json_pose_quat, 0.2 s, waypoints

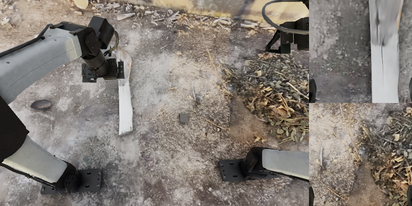R 275 -350 324, 49 1 -87, 0 -100 -1, 98. L 350 184 130, 24 2 -97, 5 -100 -1, 98. Camera -22 23 617, 46 -2 -89, -6 -100 -1
{"right": {"position": [0.275, -0.350, 0.324], "rotation": [0.003, -0.967, 0.001, -0.254], "gripper": 0.098}, "left": {"position": [0.350, 0.184, 0.130], "rotation": [0.006, -0.993, -0.022, -0.119], "gripper": 0.098}}

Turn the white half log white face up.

{"left": {"position": [0.371, 0.163, 0.120], "rotation": [0.006, -0.991, -0.036, -0.132]}}
